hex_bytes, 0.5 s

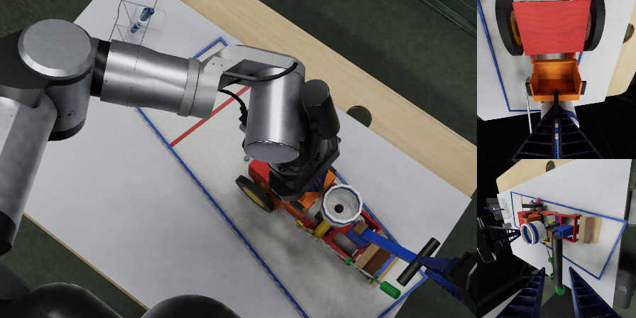R 276 986 84, -49 74 45, 55 67 -50, 36. L 123 1040 217, 25 96 -12, 67 -9 74, 6. Camera 1197, 0 97 24, 100 0 0

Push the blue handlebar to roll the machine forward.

7F98048B4800800800A5E800800800800800800FFF
